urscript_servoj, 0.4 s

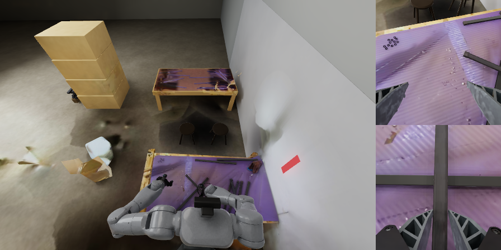R joints -63 -70 3 -58 51 26 -9, 312 -35 56, 24 24 -94, 72 -69 0, 20. L joints 96 -25 -52 -100 -63 20 11, 354 287 230, 54 -17 -83, -28 -96 2, 83. Camera -58 67 1539, 63 4 -78, 5 -100 -1
servoj([-1.0997, -1.2219, 0.0544, -1.0071, 0.8985, 0.4543, -0.1502]) # right
rq_move(195) # right
servoj([1.6806, -0.4414, -0.9053, -1.7445, -1.0985, 0.3567, 0.2002]) # left
rq_move(0) # left

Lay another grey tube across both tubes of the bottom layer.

servoj([-1.1049, -1.3228, 0.0336, -0.8039, 0.8749, 0.3673, -0.0769]) # right
rq_move(255) # right
